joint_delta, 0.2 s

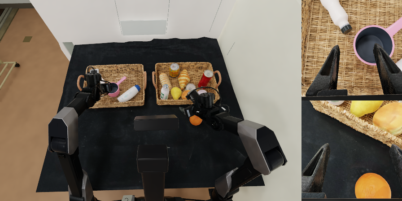R joints 21 79 -54 -5 -2 -11, 395 -204 120, 64 30 -71, 43 -90 0, 84. L joints -10 100 -96 13 16 -6, 539 265 134, 72 6 -69, 8 -100 0, 50. Camera 50 9 884, 45 -2 -89, -5 -100 -1

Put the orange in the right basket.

R497442602439464540501 L500500500500500500501
